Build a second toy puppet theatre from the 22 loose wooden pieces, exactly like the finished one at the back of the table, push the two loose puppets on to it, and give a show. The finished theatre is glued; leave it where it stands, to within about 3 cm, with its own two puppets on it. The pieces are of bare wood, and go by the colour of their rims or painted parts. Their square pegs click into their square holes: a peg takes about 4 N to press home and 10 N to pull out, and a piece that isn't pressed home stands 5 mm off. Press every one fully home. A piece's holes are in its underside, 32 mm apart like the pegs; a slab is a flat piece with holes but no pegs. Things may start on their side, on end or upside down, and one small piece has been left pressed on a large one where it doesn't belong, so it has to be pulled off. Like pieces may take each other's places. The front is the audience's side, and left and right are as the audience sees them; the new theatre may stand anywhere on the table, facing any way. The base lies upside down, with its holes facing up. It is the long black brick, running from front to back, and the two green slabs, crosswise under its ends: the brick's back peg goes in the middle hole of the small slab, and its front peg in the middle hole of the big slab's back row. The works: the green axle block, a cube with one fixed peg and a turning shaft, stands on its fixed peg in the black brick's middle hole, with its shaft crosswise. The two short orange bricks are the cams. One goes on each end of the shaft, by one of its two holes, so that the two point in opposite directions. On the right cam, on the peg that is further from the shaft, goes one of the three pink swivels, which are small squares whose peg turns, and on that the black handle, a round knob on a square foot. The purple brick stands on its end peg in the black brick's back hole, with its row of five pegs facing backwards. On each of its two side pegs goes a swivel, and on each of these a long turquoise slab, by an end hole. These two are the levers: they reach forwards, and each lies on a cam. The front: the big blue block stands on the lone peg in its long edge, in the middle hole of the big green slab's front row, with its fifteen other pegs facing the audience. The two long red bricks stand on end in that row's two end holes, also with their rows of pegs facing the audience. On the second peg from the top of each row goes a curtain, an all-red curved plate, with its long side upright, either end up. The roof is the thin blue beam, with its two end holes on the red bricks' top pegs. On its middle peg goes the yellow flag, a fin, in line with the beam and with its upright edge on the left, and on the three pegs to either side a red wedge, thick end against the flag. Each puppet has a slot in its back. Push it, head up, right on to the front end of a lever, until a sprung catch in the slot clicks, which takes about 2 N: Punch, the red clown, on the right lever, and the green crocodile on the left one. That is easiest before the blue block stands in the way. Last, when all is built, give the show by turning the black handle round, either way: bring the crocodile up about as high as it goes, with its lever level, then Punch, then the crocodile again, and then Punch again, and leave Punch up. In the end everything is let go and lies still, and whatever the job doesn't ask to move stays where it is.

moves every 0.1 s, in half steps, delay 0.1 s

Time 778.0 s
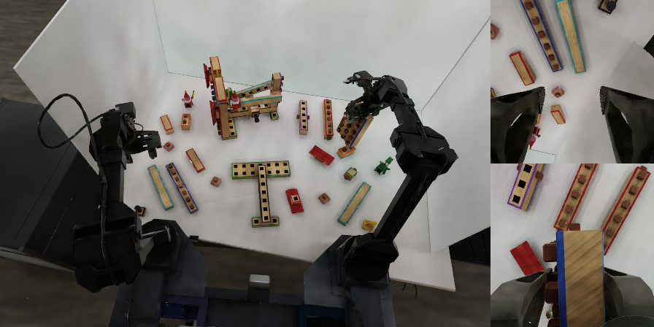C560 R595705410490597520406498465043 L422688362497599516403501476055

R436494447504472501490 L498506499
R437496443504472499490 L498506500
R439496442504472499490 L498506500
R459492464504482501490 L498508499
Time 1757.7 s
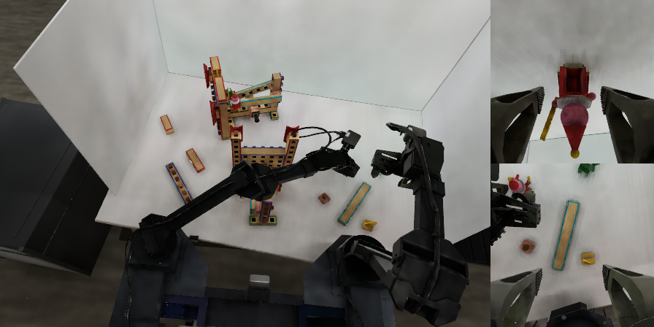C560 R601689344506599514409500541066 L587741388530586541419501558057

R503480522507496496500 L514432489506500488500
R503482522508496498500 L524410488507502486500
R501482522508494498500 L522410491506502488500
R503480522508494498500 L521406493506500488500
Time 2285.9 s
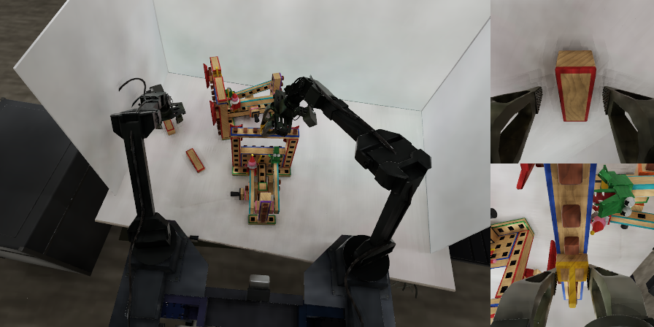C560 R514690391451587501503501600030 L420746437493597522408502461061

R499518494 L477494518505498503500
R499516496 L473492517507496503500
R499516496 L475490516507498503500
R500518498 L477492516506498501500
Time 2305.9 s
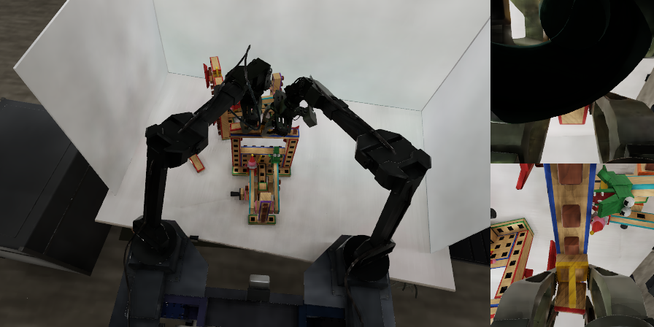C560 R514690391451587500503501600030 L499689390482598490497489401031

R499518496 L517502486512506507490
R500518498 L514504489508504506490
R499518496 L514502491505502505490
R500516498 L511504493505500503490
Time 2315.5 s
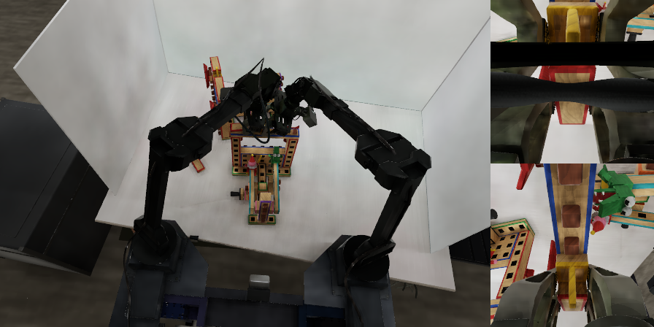C560 R514690391451587501504501600030 L499691391472596501497500400031

R504508501 L504552489489500505490
R504510501 L500552492489500505490
R506510501 L502548491491500504490
R504508499 L501534494495500503490
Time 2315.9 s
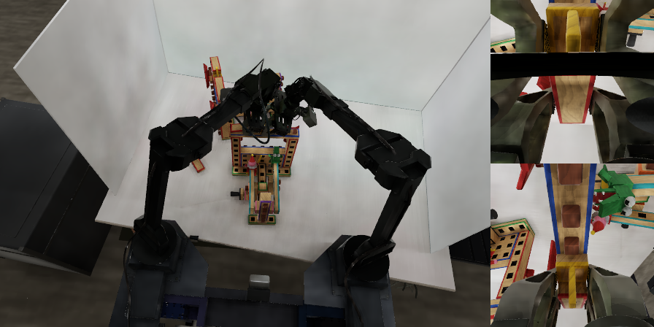C560 R514690391451587501504501600030 L499692391472596501497500400031

R506510499 L499518496497500503490
R506510499 L500504502500500502490
R506510501 L501494504504500499490
R507508503 L499496504
R506510501 L497498505
R504508501 L499496502
R506510501 L499498504
R504510499 L499496502
R504510501 L497496505
R506510501 L499496504
R506508499 L499496502
R506510499 L499494504
R506510501 L499496502
R506510501 L499496502
R507508503 L499496502
R504508501 L499496502
R506508501 L499496502
R506508501 L499496504
R506508499 L499496502
R506510501
R504508501 L499496502
R504508501
R507508503 L499498502
R504510501 L500496502
R506508501
R506508501 L501498504
R506510499
R504508501 L499496502
R506510501500502500525
R506508501500502500525
R504508499498500500520
hold
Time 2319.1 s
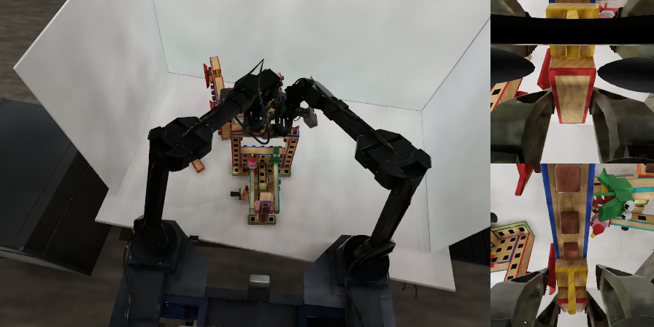C560 R514691391452588501504501600052 L499692391473596501497501400031

hold
hold
hold
L500496502
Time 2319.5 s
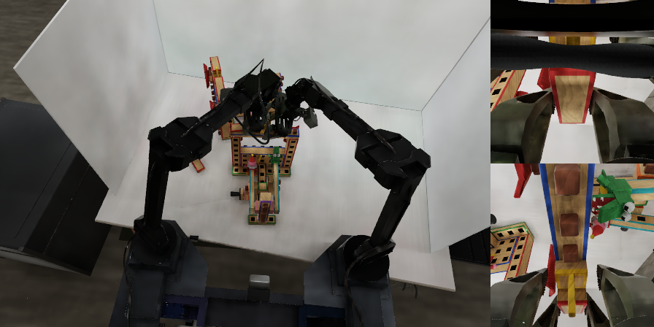C560 R514692391452588500504502600053 L499692391473596501497501400031

hold
R509482504
R517464504502502500500
R524446505
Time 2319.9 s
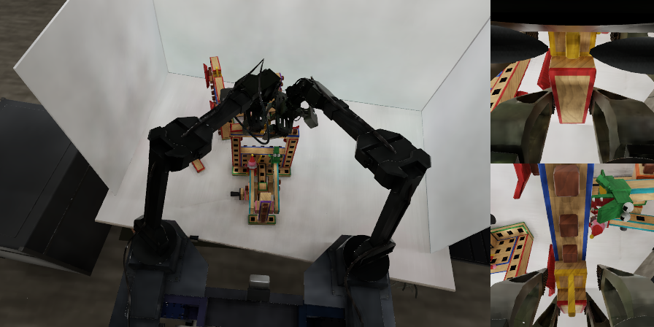C560 R515691391452588499504503600053 L499692391473596501497501400031

R526432504
R528422504503502503500
R530420503
R527424500
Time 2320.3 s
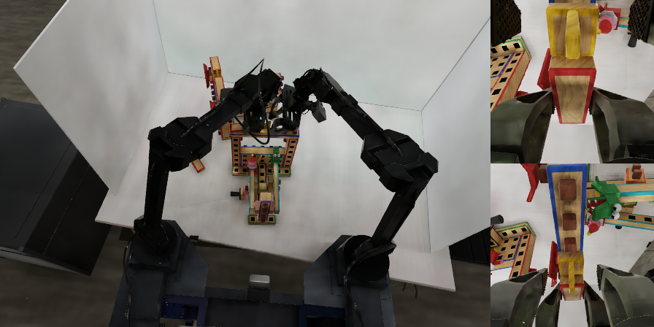C560 R520683391452588499505504600053 L499692391473596501497501400031

R525430500
R512450497
R504468499
R501478504
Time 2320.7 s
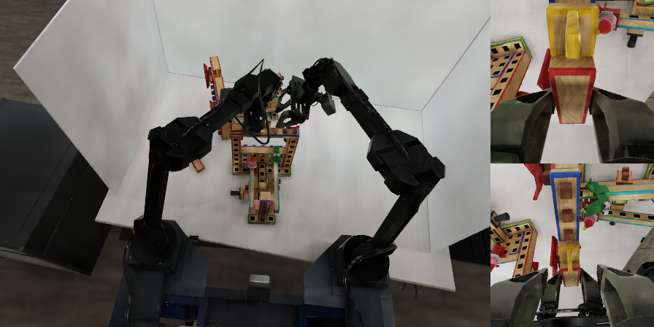C560 R524676390451587498505504600053 L499692391473596502497501400031

R499480502
R501480504
R500482502
R500482502
R499482502
R500482502 L500496500
R499482502
R501482504
R499484504
R500480502
R499482502
R499480502
R501482504
R500484502
R500484502
R499482504
R500482502
R499482502
R499482504
R500484502
R499482504
R501482504
R500482502 L500508498499500502490
R499482502 L499514496497500503490
R499484502 L499520496
R498484500 L497522497495500503490
R500484502 L497530495493500504490
R499482502 L498538492491500504490
R500484502 L498548490489500507490
R500484502 L496550491489500507490
R499482502 L496552491489500507490
R500484502 L497556488487500507490
R499482502 L494564485484500510490
R500482502 L494566485486500509490
R499482502 L495564487486500509490
R498484500 L495562487486500509490
R499480502 L495562487486500509490
R500484502 L495562487486500509490
R499484502 L495552489487500507490
R499482504 L498546490489500507490
R499484502 L498538492491500506490
R499482502 L499532494493500506490
R499484502 L497524497495500503490
R500484502 L500516498497500503490
R501482504 L498516500
R499484502 L500516498
R501486504 L500516498
R499484502 L498516500
R499484502 L500516498
R499484502 L501518498
R499484502 L500516498
R499482502 L500516498
R499484502 L500516498
R500484500 L500518498
R500482502 L500516498
R501482504 L500514498
R499484502 L500516498
R500484502 L500516498
R500486502 L500514500
R499484502 L501514498
R500484502 L501514496
R499484502 L500516498
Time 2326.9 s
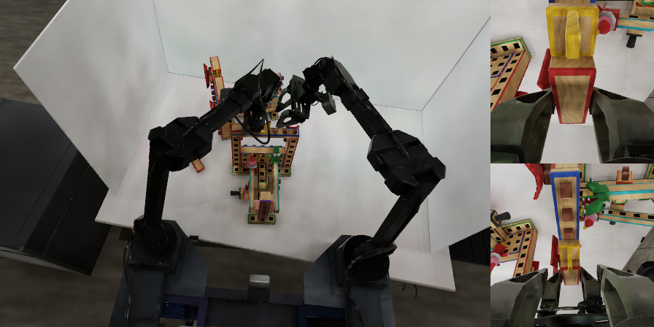C560 R524675390451587499505504600053 L499692391473596501498501400031

R500484502 L500514498
R500484502 L500516498
R501484504 L500514500
R500484502 L500514498
R499484502 L498514499
R499484502 L500514498
R498482500 L500514498
R516496500496506501508 L500514498
R530506495488512501508 L500512500
R554516494480520501500 L500514498
R568530490473524500500 L500514498
R552524492480520501500 L498514499
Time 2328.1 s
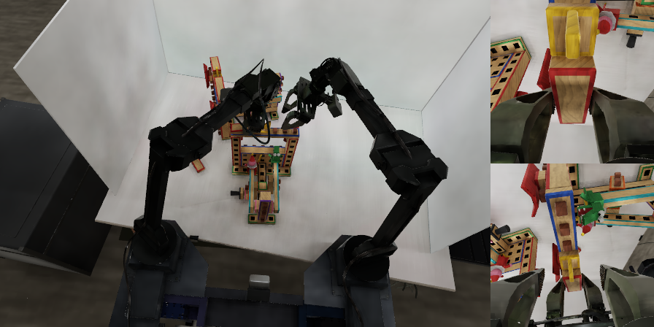C560 R530677390451587496512512598060 L499692391473596501498501400031

R551524488478520501500 L500514498
R558528486474524502500 L498514499
R548526487478520503500 L499514496
R554526485476524504500 L500514498
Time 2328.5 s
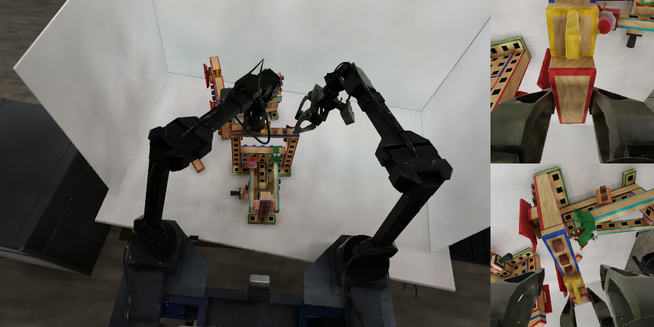C560 R540681389449585491525525594060 L499692391473596501498501400031

R558526476470526505500 L501514498
R543520482478520503500 L500514498
R548520478476522504500 L498514499
R551524472470526505500 L498514499
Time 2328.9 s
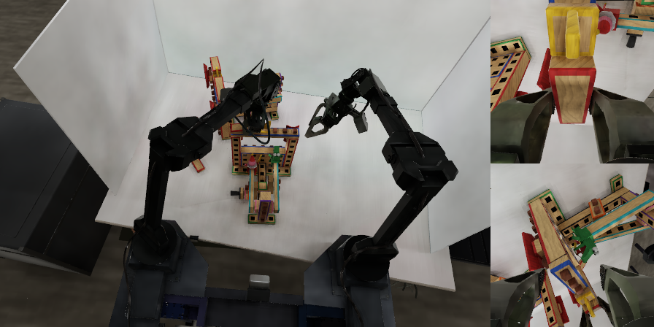C560 R550685386446583487536537585060 L499692391473596501498501400031

R560524466465530508500 L500512498
R568524464465534508500 L500514498
R561520461465534510500 L501514496
R557520456464532513500 L500510498
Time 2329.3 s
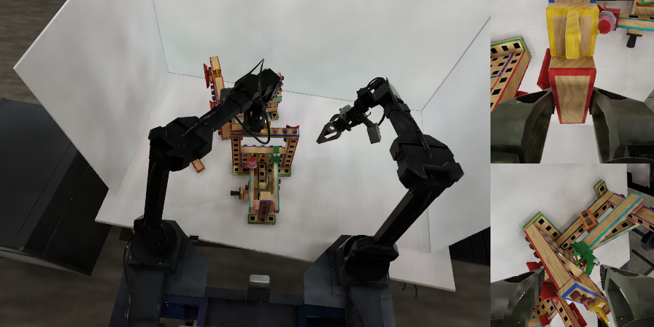C560 R561689381439578483548553569060 L499692391473596501498501400031

R554516450464530513500 L500514498
R549514447464530514500 L500512498
R533512437476512510500 L500514498
R511510425487492505500 L500514498
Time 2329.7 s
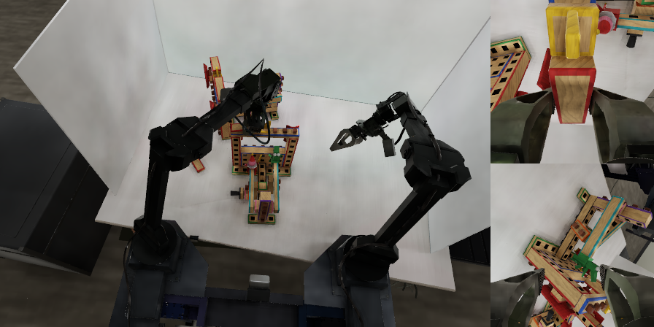C560 R571692373431569480554568549060 L499692391473596501498501400031

R491504443498480500500 L499514496
R481502463505478497500 L500512498
R476500477507476496500 L500514498
R473500480507476496500 L500514498
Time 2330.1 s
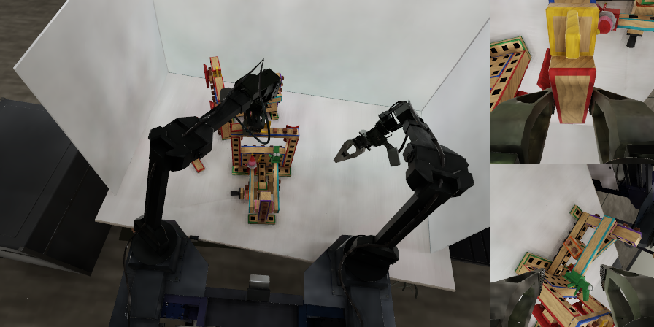C560 R571694365432569473549569553060 L499692391473596501498501400031

R471500480513470495500 L500514498
R470502476517464494500 L500514498
R467502475517458494500 L500514498
R470500476519458494500 L500512498
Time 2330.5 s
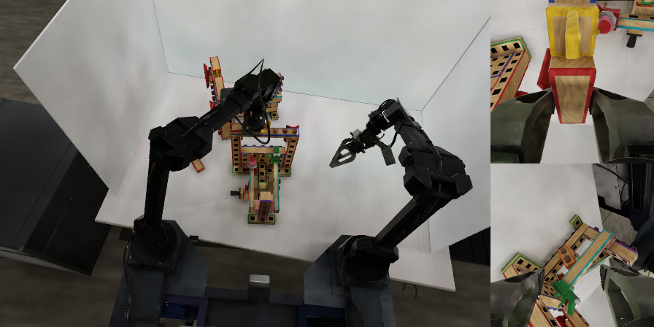C560 R566694362440573468540562568060 L499692391473596501498501400031

R471502474517458494500 L499514496
R472500476517458494500 L499514496
R474502475517458494500 L501512496
R474500477517458494500 L500514498
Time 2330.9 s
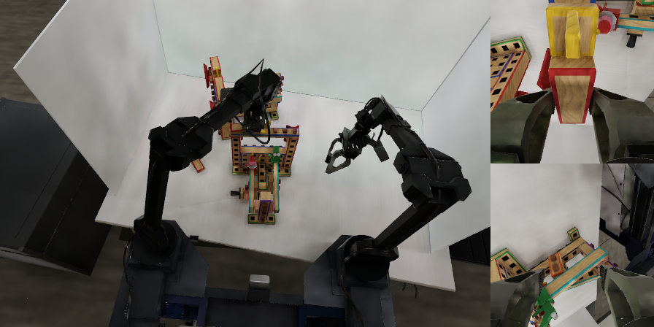C560 R562694358451579463522552582060 L499692391473596501498501400031

R476502477518458496500 L501514496
R479502478518456496500 L500516498
R479500478516456496500 L500514498
R479500478516456496500 L501512496
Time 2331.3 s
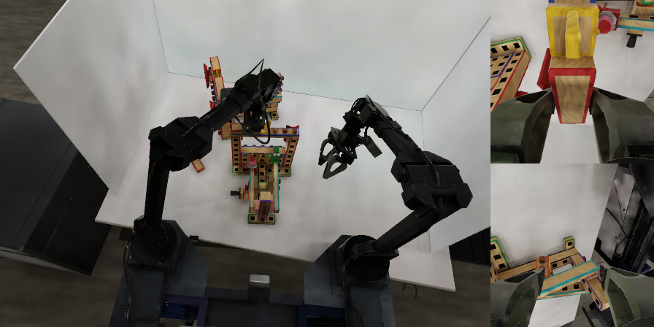C560 R557694355462584461500542591060 L499692391473596501498501400031

R481500480516456496500 L500514498
R481500482516458496500 L499514496
R483500481516456496500 L501514498
R483500479516456496500 L500514498
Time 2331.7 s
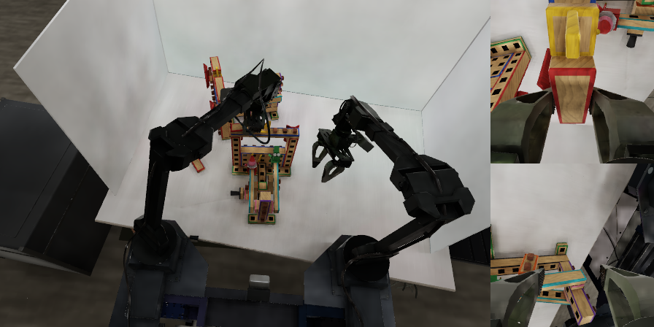C560 R554694352474588461477533592060 L499692391473596501498501400031

R484498483516456498500 L500514498
R484498483516456498500 L499514496
R484498485516456498500 L501512496
R486498485514456497500 L500512498
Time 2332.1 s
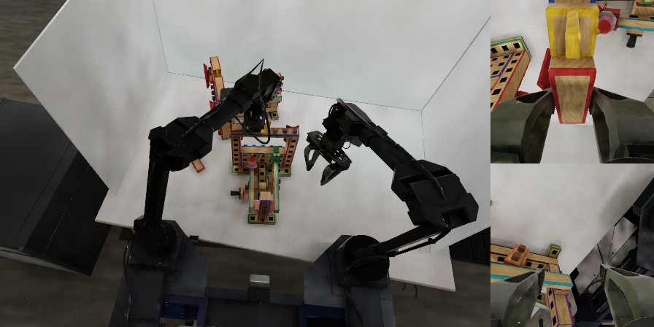C560 R551694349484592465453524585060 L499692391473596501498501400031

R482498486516454496500 L500514498
R484498485514456497500 L499514496
R485496487514456499500 L500514498
R487496489514456499500 L500512498
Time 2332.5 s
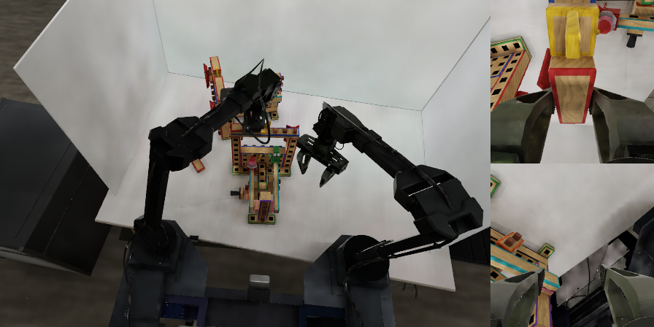C560 R548693347493595470432517571060 L499692391473596501498501400031

R485496487514454499500 L503512497
R485496489516456496500 L499514496
R483496488514454497500 L501514498
R483494490514456499500 L499514496
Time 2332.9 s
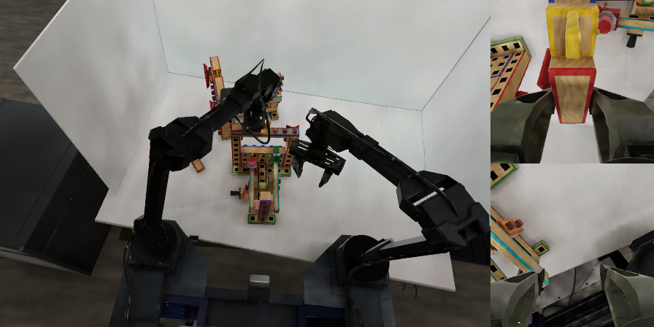C560 R546692345500597478415512552060 L499692391473596501498501400031

R485496489512456497500 L500512498
R486496491514456497500 L500516498
R486494491514458499500 L500514498
R486496491512460497500 L500514498
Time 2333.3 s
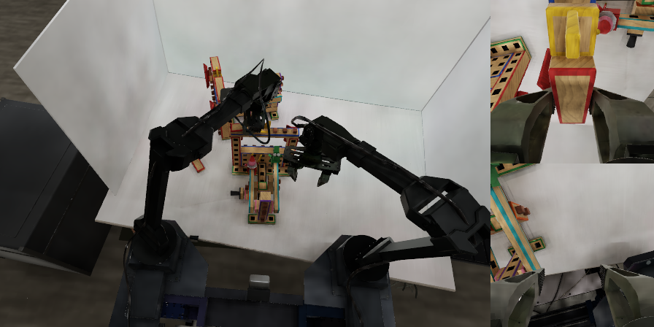C560 R543691343506599486404509528060 L499692391473596501498501400031

R488496494510468498500 L500514498
R486496495510470498500 L500514498
R488494493510468498500 L500514498
R488496493510470498500 L500516498
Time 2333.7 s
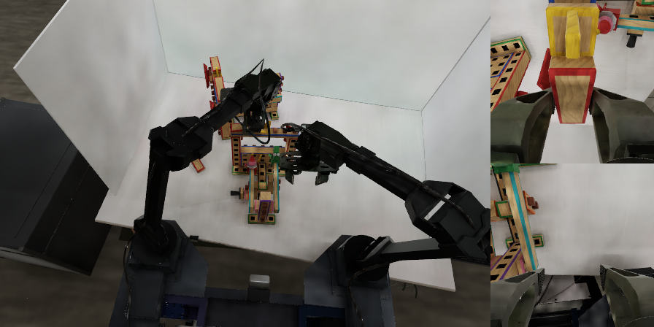C560 R541690342508599493401509509060 L499692391473596501498501400031

R493498496506482499500 L499514496
R498502499501492498500 L500514498
L500514498
L500514498
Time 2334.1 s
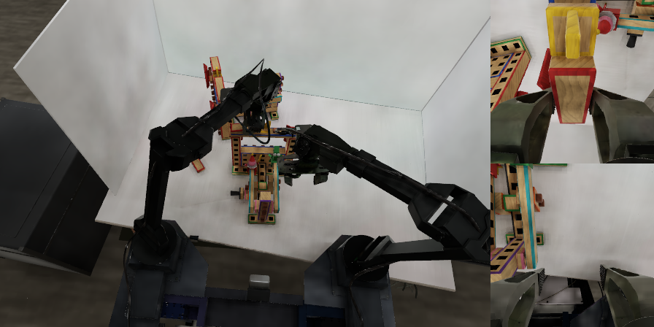C560 R540689341509600497400509500060 L499692391473596501498501400031

L501514496
L500512498
L501514496
L501514496
L499514496
L499512496
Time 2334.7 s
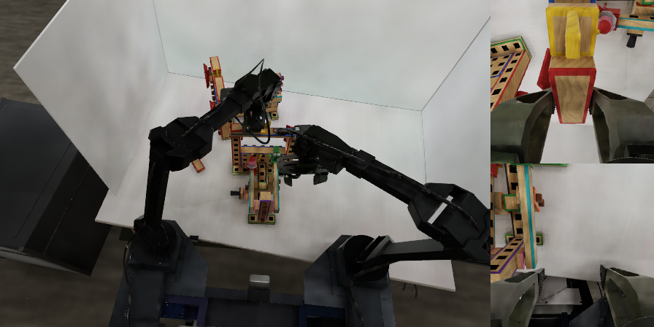C560 R540689341509600497400509499060 L499692391473596501498501400031

L501512498
L499514496
L500512498
L500512498
L499514496
L499516496
L500512498
L500514498
L500514498
L500514498
L501514496
R493496497506484499500 L501514496
R486492495510468500500 L500512498
R482488492512458499500 L500514498
R482486492515458501500 L501512498
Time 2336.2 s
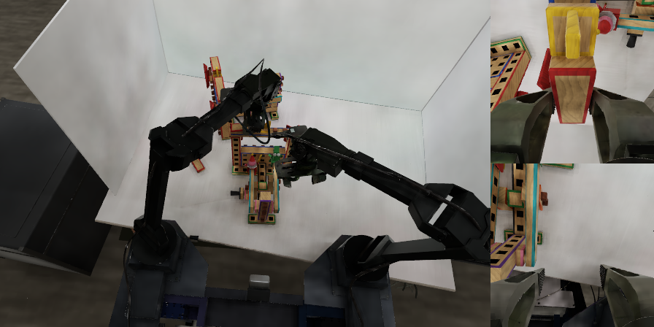C560 R539689340511599501401511487060 L499692391472596501498501400031

R482486492515456501500 L500514498
R482486492514456499500 L500512498
R481486490514458499500 L499514496
R480484492514458499500 L499516496
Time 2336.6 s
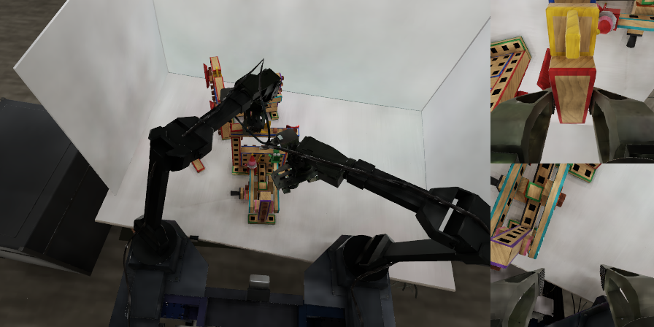C560 R536687339510599512409514462060 L499692391472596501498501400031

R479484490514456499500 L500514498
R480484492514456499500 L499512496
R478482495516456500500 L500514498
R478484493516458498500 L500514498
